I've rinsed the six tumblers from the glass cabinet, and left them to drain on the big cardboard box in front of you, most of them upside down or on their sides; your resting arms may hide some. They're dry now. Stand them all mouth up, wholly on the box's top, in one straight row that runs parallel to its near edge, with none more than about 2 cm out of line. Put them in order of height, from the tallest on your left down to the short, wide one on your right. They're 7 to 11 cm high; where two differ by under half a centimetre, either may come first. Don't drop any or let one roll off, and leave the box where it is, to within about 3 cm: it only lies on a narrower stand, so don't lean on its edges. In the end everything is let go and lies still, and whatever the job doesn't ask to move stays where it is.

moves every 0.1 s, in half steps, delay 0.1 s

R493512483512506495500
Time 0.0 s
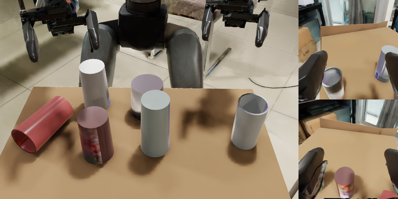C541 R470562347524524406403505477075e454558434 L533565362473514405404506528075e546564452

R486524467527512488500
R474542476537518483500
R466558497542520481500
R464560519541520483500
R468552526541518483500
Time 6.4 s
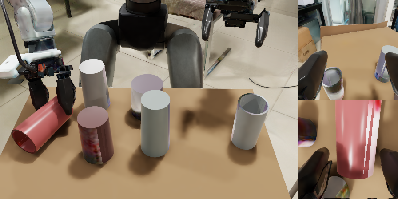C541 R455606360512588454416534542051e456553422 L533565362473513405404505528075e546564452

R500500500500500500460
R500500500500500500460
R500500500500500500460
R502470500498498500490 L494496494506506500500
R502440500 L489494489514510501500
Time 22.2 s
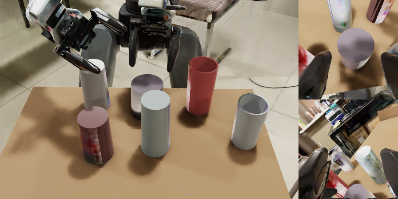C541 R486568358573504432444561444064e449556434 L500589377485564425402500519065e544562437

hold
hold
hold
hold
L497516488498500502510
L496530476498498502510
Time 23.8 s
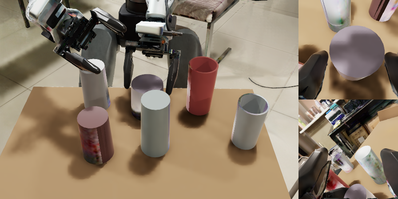C541 R486568358573504432444561444064e449556434 L499599370485564425402500519074e540561434

L497508486
L499502490
L498498494
L498496496
L498496496
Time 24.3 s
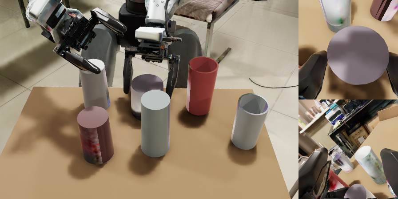C541 R486568358573504432444561444064e449556434 L499600369485564425402500519074e539561433

L498496496
L498496496
L498496498
hold
hold
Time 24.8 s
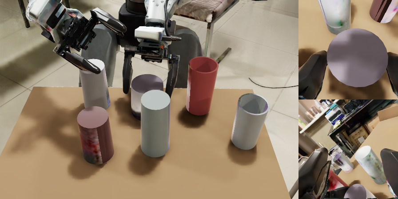C541 R486568358573504432444561444064e449556434 L499600368485563424402500519074e539561433

hold
R500500500500500500510 L500500500500500500460
R500500500500500500510 L500500500500500500460
R500500500500500500506 L500500500500500500460
L500500500500500500460
L500500500500500500460
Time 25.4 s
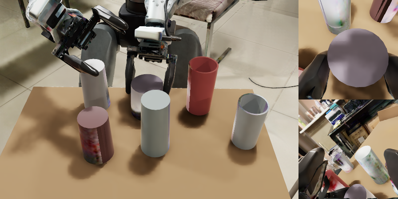C541 R486568358573504432444561444074e449556434 L499600368485564424402500519063e539560433

hold
L500470500500500502490
L500440500500500504490
L498432498500496522490
L500442498499492536490
R504498498509498493500 L502452498501490544490
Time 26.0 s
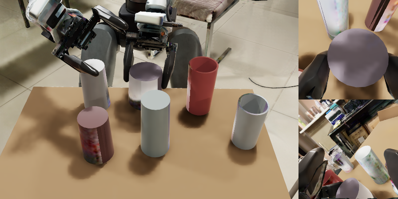C541 R486568358573504432444561444074e449556434 L498591368481562424402492518063e541560433

R510498499517498483500 L504452498501490546490
R514494497522498478500 L506450496500490548490
R514490497522498476500 L510452497500490550490
R514490495522498478500 L514454495498490550490
R514492497522498476500 L518456495498490548490
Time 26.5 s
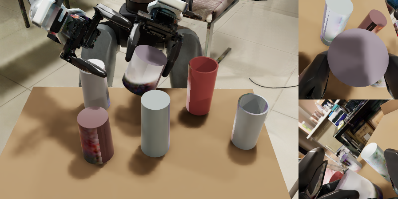C541 R489568358575504434454575453074e450556433 L500581369466553422409459511063e545562438

R516492497522498476500 L525458492498490548490
R514492497524498476500 L529460490500490548490
R514490495524498476500 L531464486500490550490
R514490497522498476500 L531466482500490550490
R516490497522498476500 L532470476500490548490
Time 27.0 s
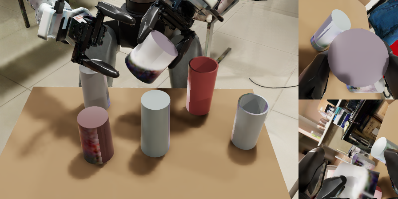C541 R492567357576502435470590468074e452556431 L505573366454537419431428506063e548562442

R516490497522498476500 L532476472500490548490
R516490497522496476500 L530480470500490548490
R516490497522496476500 L528480468502490548490
R516490497522498476500 L527480466502490548490
R518490497522498476500 L525478464500490550490e483500487
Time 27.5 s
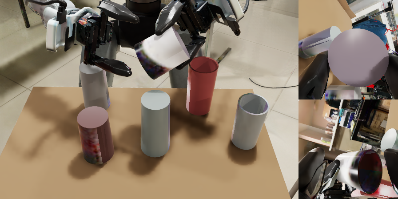C541 R496567357577500436485597482074e455556429 L510569360450523417455411502063e547562441

R516488497520498477500 L525480466501490546490e483500487
R514490497517498481500 L522484472501492540490
R510490499515498483500 L520486477500494532490
R508490499509498489500 L511490487500496522490
R506490498507498490500 L509490489501498518490
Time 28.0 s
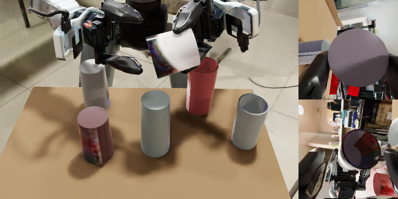C541 R498566357577499437497600496074e457556428 L514566354450510414480402500063e545562438

R508490499507498490500 L509488489499498518490
R510490499507498488500 L509488485498496522490
R510490497507498488500 L509488485500496522490
R510492497507498488500 L509488485500496522490
R508492499505498492500 L509490491499498514490e486500493
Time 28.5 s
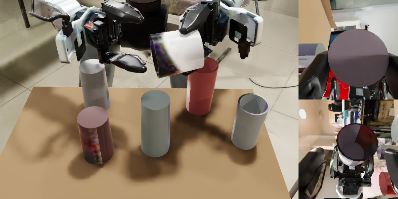C541 R499566357578498437503600501074e458556427 L515565352452505413491400499063e544562437

R506492500502498494500 L504494496499498508490e488502497
R504492498 L504494498
R504492498 L504496498
R504492498 L504496498
R504492500 L502496500
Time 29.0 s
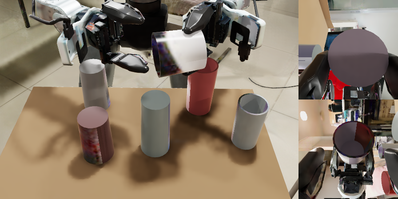C541 R499566357578498437505600503074e458556427 L515564351452504412495400499063e542562436

R502492500 L502494500
R502494500 L502496500
R502496500
hold
hold
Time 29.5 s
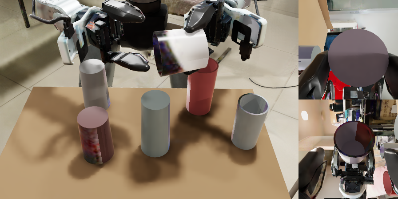C541 R500565357578497438505600503074e459556426 L516564351452503412495400500063e543562436

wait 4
R515500487
R528498478
R530506474
R525514482
R523512486 L496500502
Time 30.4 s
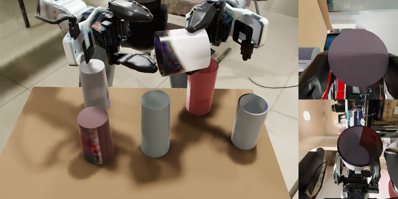C541 R504564352577496437506600501074e461554423 L516564351453502412495400500063e543562436

R521508490 L494500502
R517506489
R515506491
R515504491
R515504491
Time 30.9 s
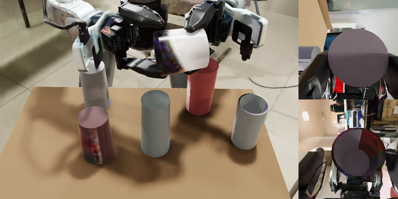C541 R507564350578496437506600502074e463552420 L516564351452503412495400500063e543562436

R513504493
R508504497
R504504500
R502504500
R502504500
